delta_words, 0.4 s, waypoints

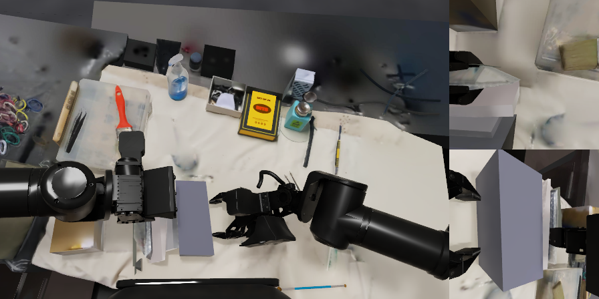R 81 806 116, -70 71 -7, -10 1 100, 69. L -90 783 125, 0 100 -1, 100 0 10, 25. Camera 846, 12 93 34, 99 -13 0

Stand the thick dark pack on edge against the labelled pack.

R left 1 near 1 tipaway 0 close 2 L right 0 tipaway 0 open 13
